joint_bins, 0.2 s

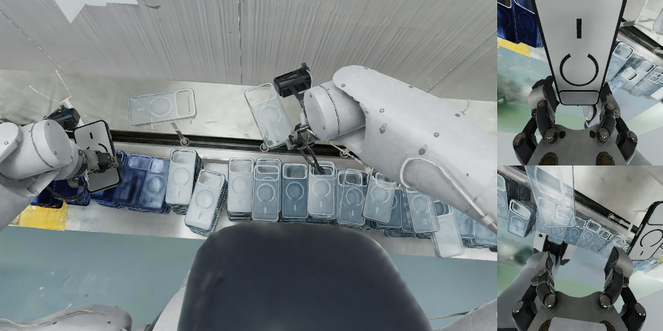R joints -116 77 130 -100 62 21 56, 408 -90 400, 13 3 -99, 45 -89 3, 99. L joints 75 12 -81 -123 -25 51 -66, 314 382 334, 11 2 -99, 39 -92 2, 81. Camera 179 25 1066, 23 2 -97, 8 -100 0

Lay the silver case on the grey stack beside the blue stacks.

128 128 128 128 128 128 128 211 130 110 142 102 142 135 143 149
